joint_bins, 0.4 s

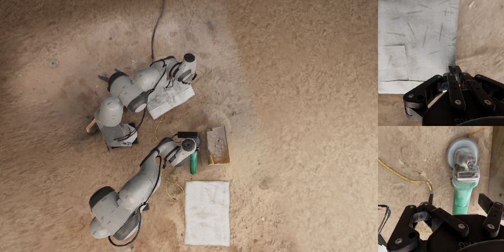R joints 44 6 -12 -132 2 138 136, 439 22 159, -1 -1 -100, 97 -25 -1, 87. L joints 19 29 10 -108 -6 136 103, 564 540 100, 0 -1 -100, 94 34 -1, 9. Camera 431 -49 1406, 4 18 -98, 98 -22 0

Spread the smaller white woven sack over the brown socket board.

120 134 123 128 132 134 113 254 129 134 127 130 127 132 128 0
